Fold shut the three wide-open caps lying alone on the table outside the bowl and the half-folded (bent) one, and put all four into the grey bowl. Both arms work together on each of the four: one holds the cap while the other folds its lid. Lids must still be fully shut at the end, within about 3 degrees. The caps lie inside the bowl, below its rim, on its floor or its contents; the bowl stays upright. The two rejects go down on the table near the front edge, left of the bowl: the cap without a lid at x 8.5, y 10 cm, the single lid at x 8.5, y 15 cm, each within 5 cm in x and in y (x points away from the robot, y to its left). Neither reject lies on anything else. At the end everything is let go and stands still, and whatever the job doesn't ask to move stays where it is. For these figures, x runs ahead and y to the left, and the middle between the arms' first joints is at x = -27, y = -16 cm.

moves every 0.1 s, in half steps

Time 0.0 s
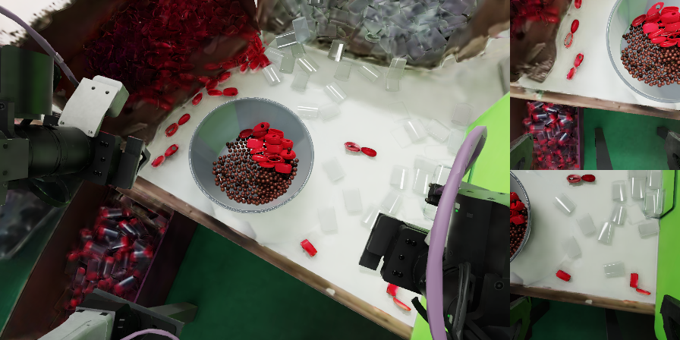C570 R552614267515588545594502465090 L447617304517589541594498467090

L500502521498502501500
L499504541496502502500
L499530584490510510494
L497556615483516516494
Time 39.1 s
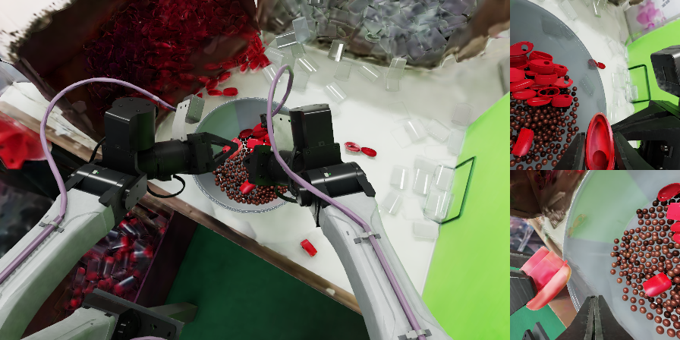C570 R495646309438569538578561516000 L488639314581547536557423471018

R539432466510498502500
R521456471507496501500
R510478476
R500488482
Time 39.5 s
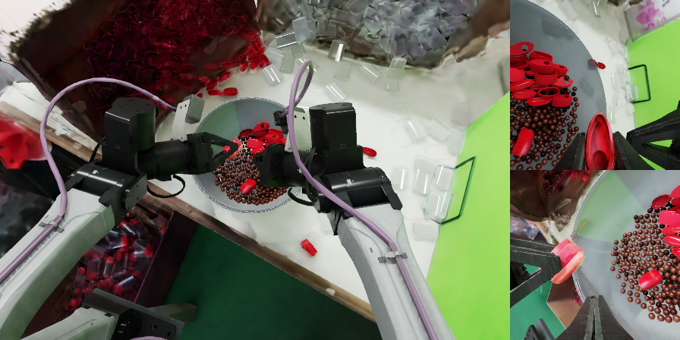C570 R499640307438567540577560518000 L488639314581547536557423471018

R499490485
R500490487
R500488487
R499488489
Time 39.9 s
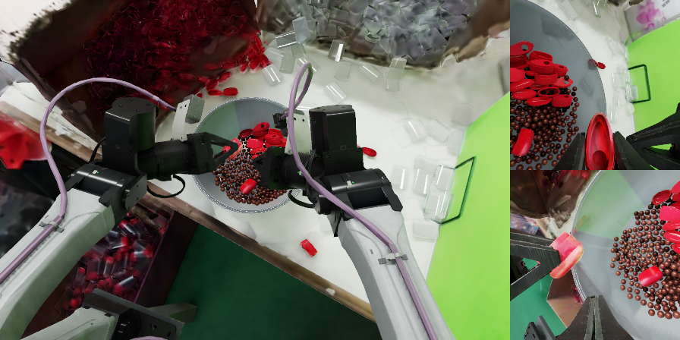C570 R499640306438567540577560519000 L488639314581547536557423471018

R499486494
R498492496
hold
hold
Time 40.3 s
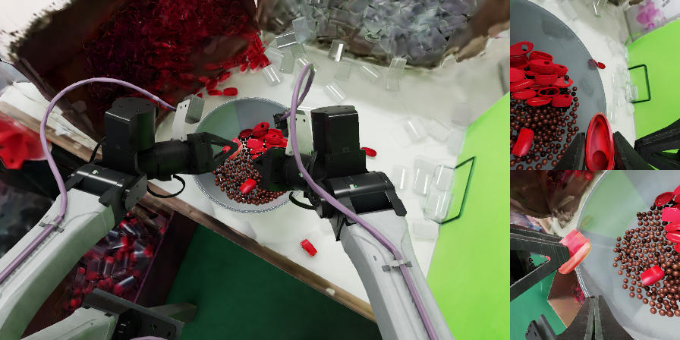C570 R499639305437567540577560520000 L488639314581547536557423471018

hold
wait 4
R523500506493510499514 L489508497499500507500
R546498510487518500506 L477516492500500513500
R590508525467546502508 L472552490499504546500
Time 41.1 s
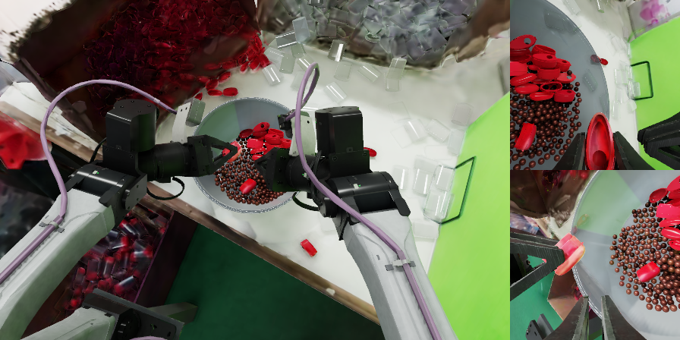C570 R502639305439568540578561515007 L487642313579550535560425472018

R625512543449572502500 L468584495501508574500
R642534558438594503514 L483604507504520602500
R646566561429606504509 L498618517506532617500
R640598555425614504515 L500620521505542620500
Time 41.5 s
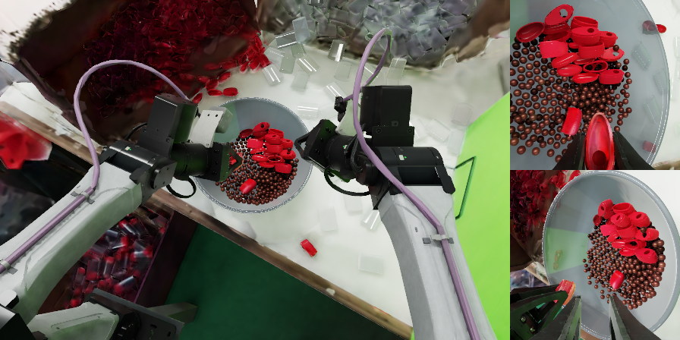C570 R522641315455577545572561467021 L490657314555580526582456464018

R638606556427620503510 L492614523505546620500
R636608559435624501515 L479592520505536595500
R636610559440628498510 L473572517504528572500
R630620558445632495515 L466550509504516546500
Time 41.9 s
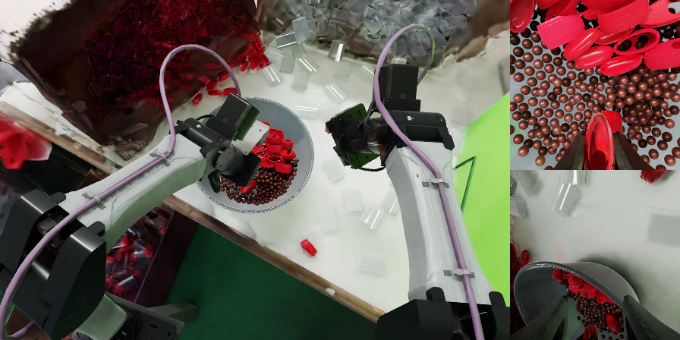C570 R539655326477589539537545419040 L492673315522596518584491447018

R624630554449634493510 L473536512506508528500
R606628541457618491511 L484524513506504515500
R589622527465602489506 L490520512504502512500
R563588503472572490500 L490520507502502508506
